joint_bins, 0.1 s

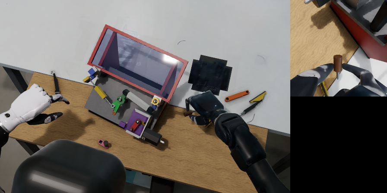R joints -59 -47 61 5 -8 3 21, 495 -126 104, -1 34 -94, 73 64 22, 12, tips 1 93 167, 1 130 179, -12 97 120, -32 101 120, -51 103 119. L joints -12 36 26 -47 17 6 -53, 336 214 248, 38 -55 -74, 74 -30 60, 32, tips -13 107 156, -14 162 161, 5 116 106, 20 117 104, 41 119 105. Camera -16 -147 1315, 39 13 -91, 31 -95 0

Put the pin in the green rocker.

130 126 125 127 132 122 125 0 128 128 128 128 128 128 128 128 128 128 128 128 128 128 128 119 131 117 129 129 130 129 85 128 128 128 128 128 128 128 128 128 128 128 128 128 128 128
